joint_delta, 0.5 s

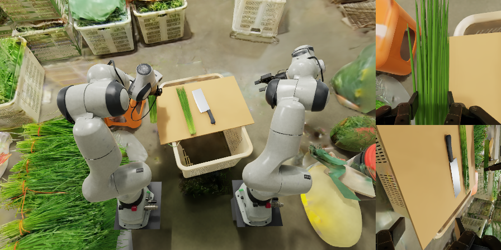R joints -7 47 -28 -89 67 88 128, 620 -407 130, 7 82 -57, 6 57 82, 76. L joints 17 23 -20 -129 31 161 -37, 589 246 80, 23 3 -97, 11 -99 0, 45. Camera -197 45 1205, 46 -1 -89, -2 -100 0

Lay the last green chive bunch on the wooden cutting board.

L382453530452556501293460
